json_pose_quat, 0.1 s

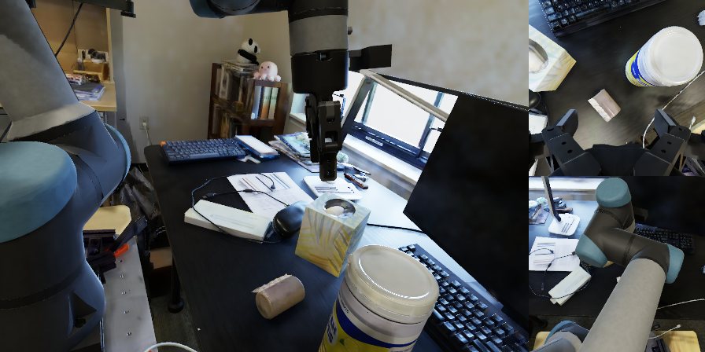R 372 -60 292, 15 -21 -97, -49 -87 11, 85. Camera 85 -367 448, 48 77 -41, 87 -46 14
{"arm": {"position": [0.372, -0.060, 0.292], "rotation": [0.082, 0.961, -0.246, 0.099], "gripper": 0.085}}

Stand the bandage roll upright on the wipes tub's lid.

{"arm": {"position": [0.391, -0.060, 0.175], "rotation": [0.064, 0.994, -0.085, -0.031]}}
